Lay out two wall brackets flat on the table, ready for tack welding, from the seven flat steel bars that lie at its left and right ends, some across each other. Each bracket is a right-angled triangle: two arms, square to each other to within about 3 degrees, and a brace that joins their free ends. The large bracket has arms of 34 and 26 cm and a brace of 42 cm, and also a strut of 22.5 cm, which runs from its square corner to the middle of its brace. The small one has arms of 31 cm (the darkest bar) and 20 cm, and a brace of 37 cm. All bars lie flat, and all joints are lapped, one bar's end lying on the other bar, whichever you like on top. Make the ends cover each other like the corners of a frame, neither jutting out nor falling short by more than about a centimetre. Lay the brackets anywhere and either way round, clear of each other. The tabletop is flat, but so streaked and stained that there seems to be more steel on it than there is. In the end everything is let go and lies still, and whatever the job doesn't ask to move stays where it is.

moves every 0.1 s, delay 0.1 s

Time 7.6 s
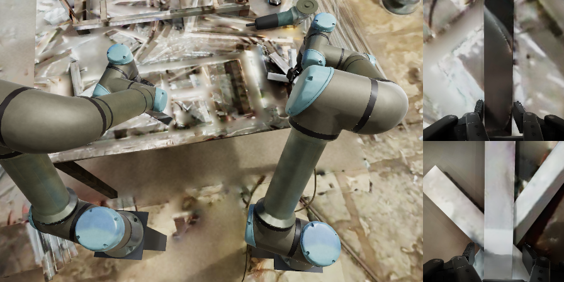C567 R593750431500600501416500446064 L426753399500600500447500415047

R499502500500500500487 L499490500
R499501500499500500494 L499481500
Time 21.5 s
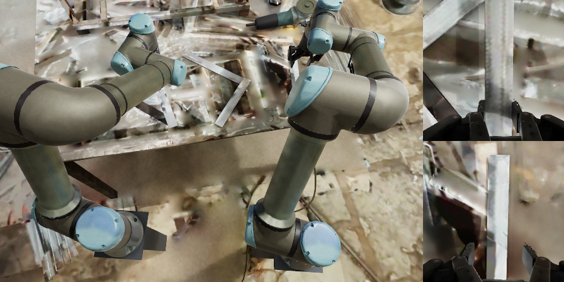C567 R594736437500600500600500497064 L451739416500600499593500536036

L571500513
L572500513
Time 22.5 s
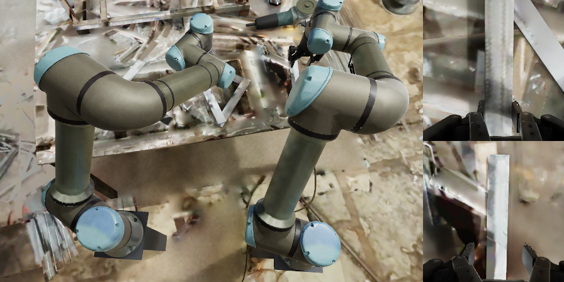C567 R594736437500600500600500497064 L490745422500600499592501538036

R500507495 L500508501
R500513489 L500517500
R500527481 L499520500
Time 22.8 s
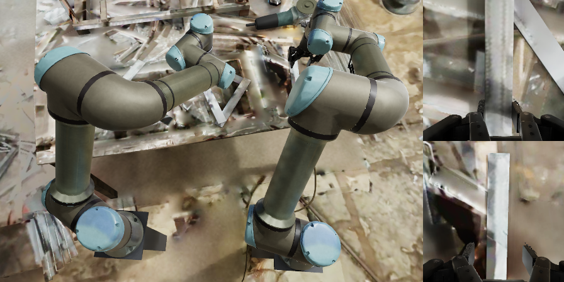C567 R594737436500600499600500497064 L491746423500600500592500538036

R501536478 L499516499
R500536483 L499508500
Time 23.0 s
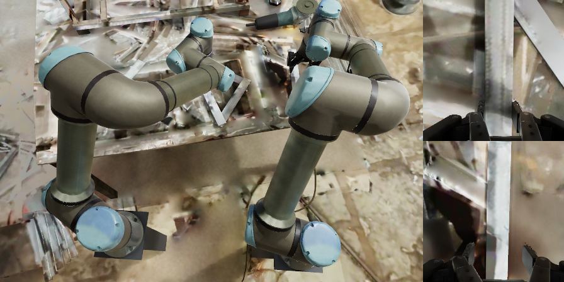C567 R593742433500600500600500497064 L491750423500600500592500538036

R500529492 L499504499
R500520499
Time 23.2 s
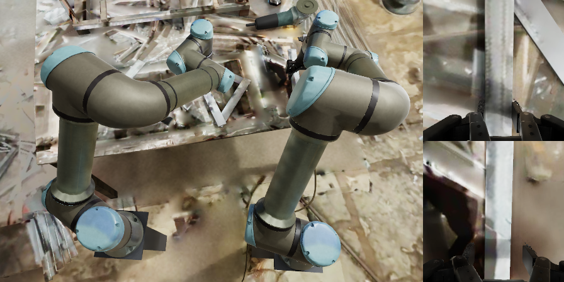C567 R593748430500600500600500497064 L491751423500600500592500538036

R500516500
R500508500 L499501500500500500514
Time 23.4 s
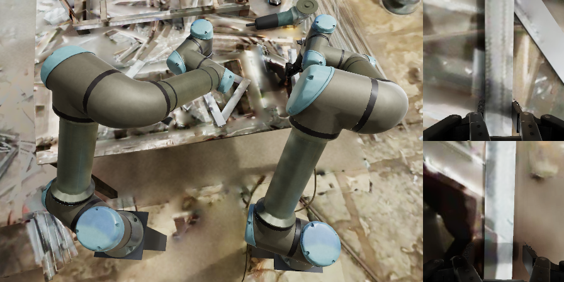C567 R593752430500600500600500497064 L490751422500600499592500538036

R500504500 L499500500500500500514
R500502500500500500493 L500500500500500500514
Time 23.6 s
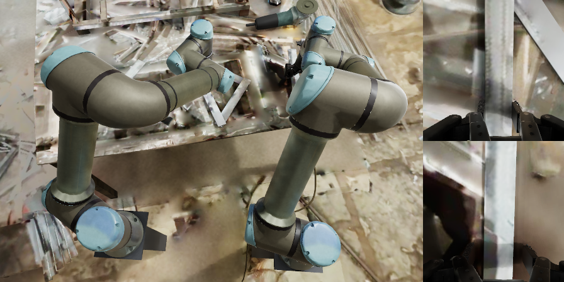C567 R593753429500600500600500497064 L490751422500600499592500538039

R500501500500500500493 L500500499500500500508
R500501500500500500487 L499490499
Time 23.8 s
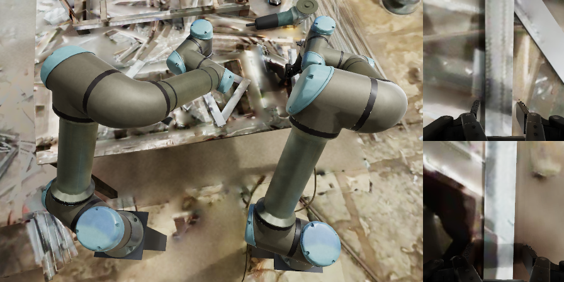C567 R593753429500600500600500497061 L490751422500600499592500539050

R500501500500500500494 L498481499
R500501500500500500488 L482467497500504500515
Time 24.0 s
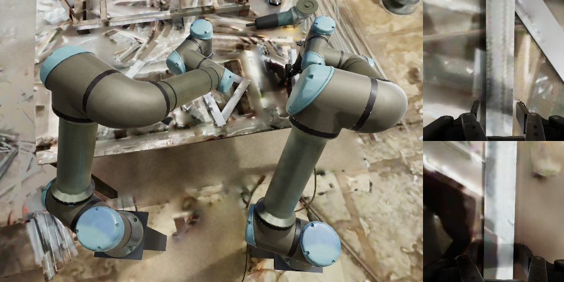C567 R593753429500600500600500497054 L490750422500600499592500539050

R500501500500500500494 L466461495500509500515
R500501499500500500460 L445467491500519500514
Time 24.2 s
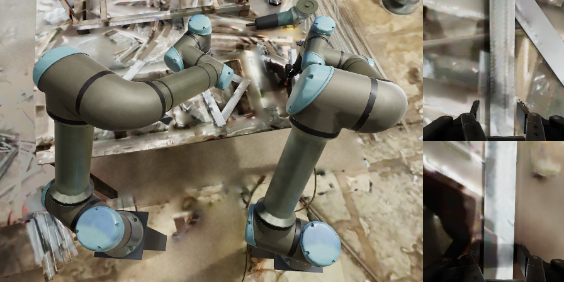C567 R593753429500600500600500497048 L487744422500600499593500536057

R500501499500500500460 L437477489500526500500
R499491499500500500460 L429489488500530500500
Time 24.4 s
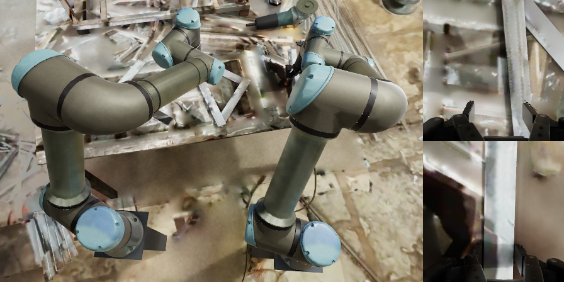C567 R593753429500600500600500497041 L477738420500600499597501524065

R497481500500500500462 L429494488501530500500
R481468498500500500462 L428499488501531500500
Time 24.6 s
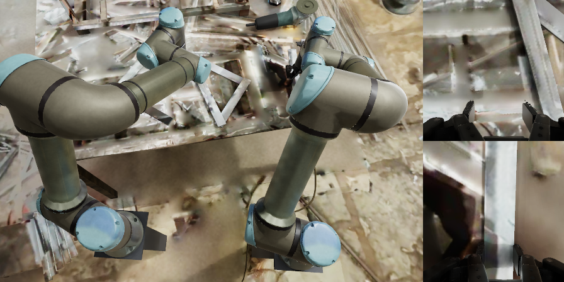C567 R593752429500600499600500497038 L460737418500600499600500500065

R465461498501499500462 L428499487500531500500
R444467495500496500490 L428498488500531500500
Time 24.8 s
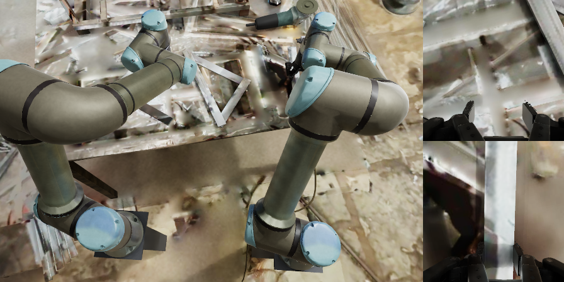C567 R590747429500600499600500497038 L450737416499600500599501485065

R435476494500494500490 L428498487500531500500
R427489493500493500490 L429499488501531500500
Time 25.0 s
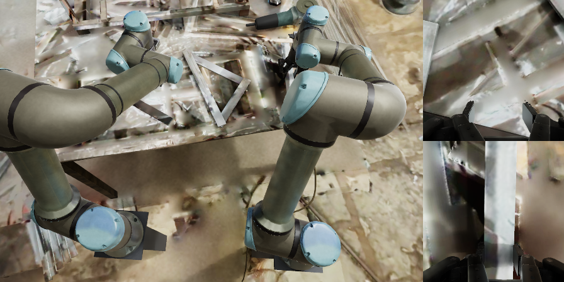C567 R580741428499600499600501500038 L437736415499600499594500466065

R428493493501494500490 L428499487500531500500
R427498493501493500490 L428499487500531500500
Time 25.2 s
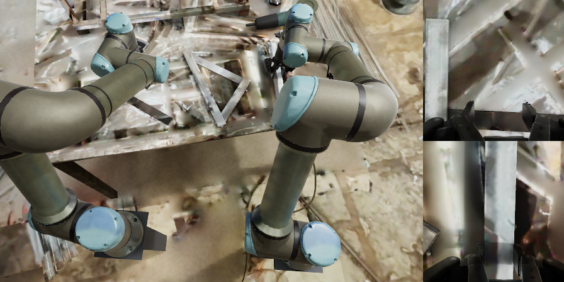C567 R566740427500600499600501504038 L424736413499600500585500448065

R427497493501493500490 L428499487500531500500
R427497493501493500490 L429499487500531500500
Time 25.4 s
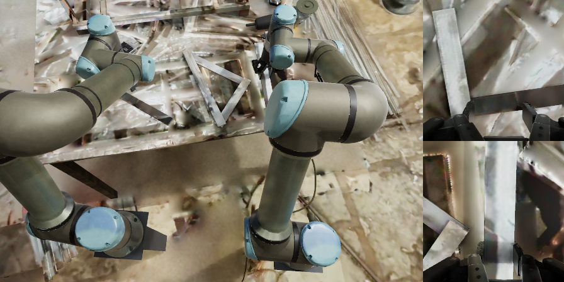C567 R550740426500600499600501510038 L407736410499600500570500428065

R427498493500494500490 L428499488500531500500
R427499493500494500490 L428499487500531500500
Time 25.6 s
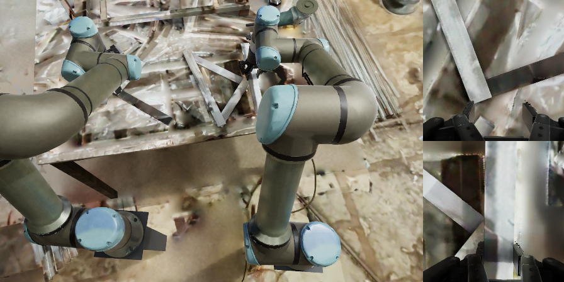C567 R536739425500600500599500514038 L394736408499600500554500416065

R427499493500493500490 L428499488501531500500
R427498493500493500490 L432500488500530499500
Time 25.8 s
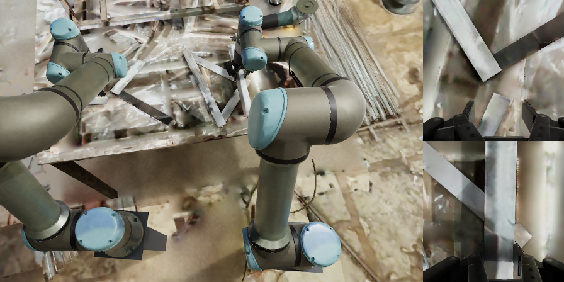C567 R523739424500600500598500518038 L381736406499600500537500407065

R427498493500493500490 L436500490500528499500
R427499493500493500490 L452500492500521500500
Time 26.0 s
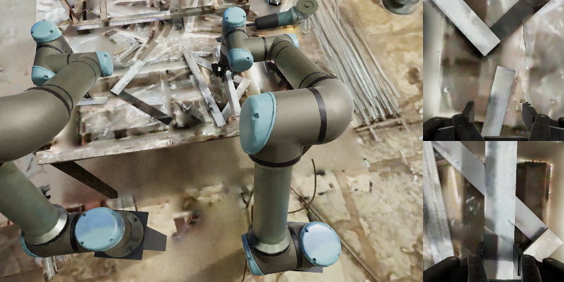C567 R510739423500600499598501522038 L369736405500600500519500402065

R427499493501493500490 L464500494500515500500
R427499493500493500490 L483500498500507500500
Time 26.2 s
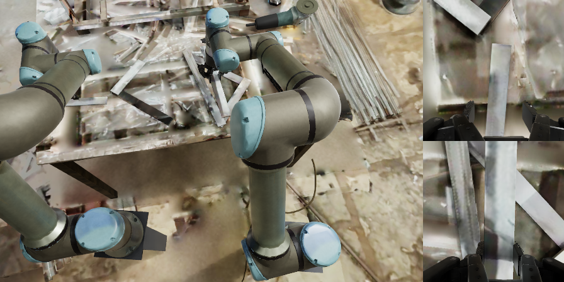C567 R500739422500600499597500526038 L363736404500600500510500401065

R427498492500494500490 L492500499500503500500
R427499492500494500490
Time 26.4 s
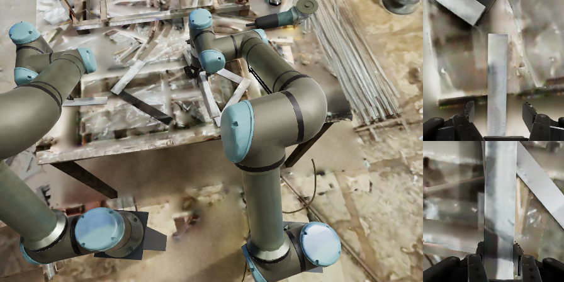C567 R487739421500600499595500530038 L360736403500600500506500400065

R427499492501494500490
R427499493501493500490
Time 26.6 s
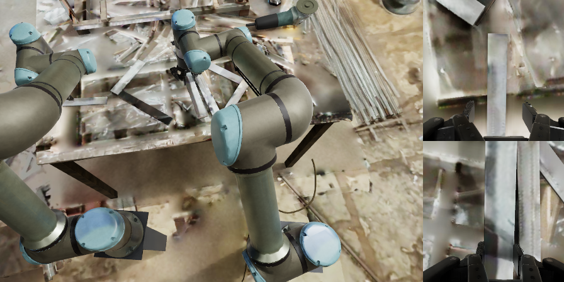C567 R470739419500600499594500534038 L360736403500600500506500400065

R427499493500493500490
R432505493500493500490
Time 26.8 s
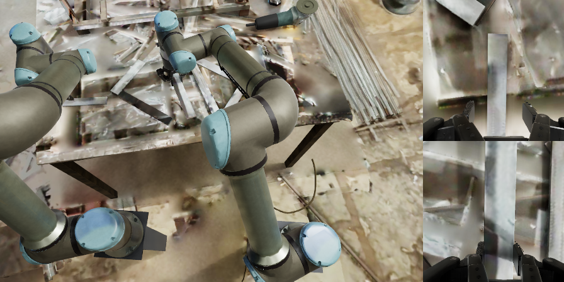C567 R460739419500600500593500538038 L360736403500600500506500400065

R436512493500494500490
R453515494500496500490
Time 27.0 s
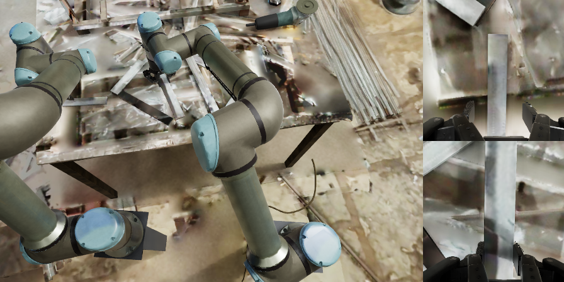C567 R445742418500600500591500543038 L360736403500600500506500400065

R466513497500497500490
R485507498
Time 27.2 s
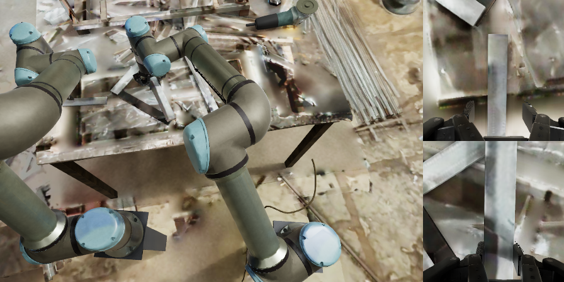C567 R439744417500600499590500544038 L360736403500600500506500400065

R493502500
hold
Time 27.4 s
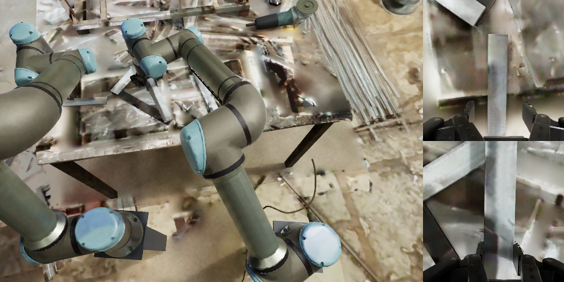C567 R436745417500600499589500545038 L360736403500600500506500400065

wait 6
R500508500 L501508500
R500517500 L501516500
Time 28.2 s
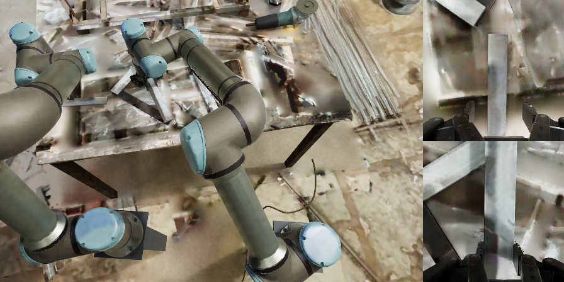C567 R436745417500600499589500545038 L360736403500600501506501400065

R500520500 L502531499
R500517500 L502539499
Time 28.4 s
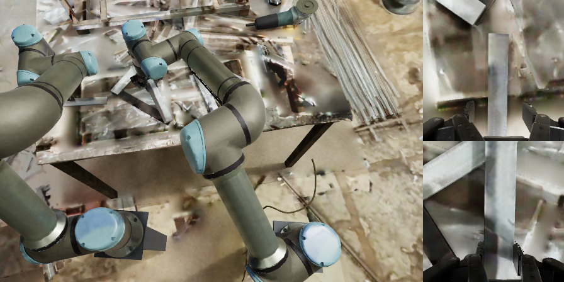C567 R436748417500600500589500545038 L360740403500600501506501400065

R500509500 L502537498
R500506500 L500529499
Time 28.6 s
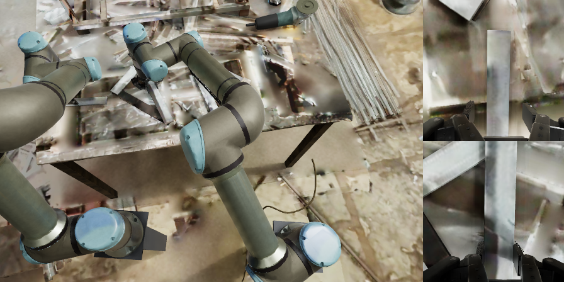C567 R436751417500600500589500545038 L361748403500600501506501400065

R500503499 L500518499
R500503499 L500514500
